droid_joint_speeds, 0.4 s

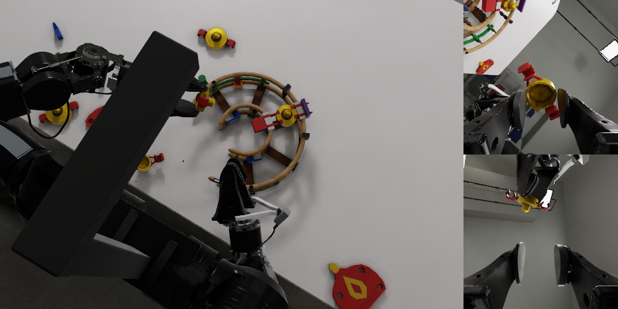R joints -18 31 -48 108 70 34 30, 190 -13 259, 75 56 35, -40 -4 92, 38. L joints -22 -68 45 112 2 -20 -31, 258 104 270, 33 -92 -19, 66 9 74, 42. Camera 38 -107 1193, 18 11 -98, 53 -85 0

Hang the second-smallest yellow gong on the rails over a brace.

[0.04, 0.03, -0.07, 0.01, 0.02, -0.03, 0.05, 0.55, -0.32, 0.44, 0.14, -0.29, 0.86, 0.20, -0.86, 1.00]
